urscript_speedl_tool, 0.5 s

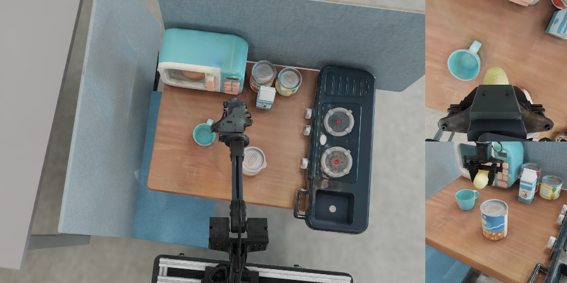R 41 985 243, -4 100 -4, 98 4 18, 31. Camera 1099, 0 98 21, 100 0 0

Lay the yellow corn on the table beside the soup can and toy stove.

speedl(in_tool([-0.022, 0.115, 0.002, -0.01, 0.01, 0.20]), a=5)
rq_move(255)
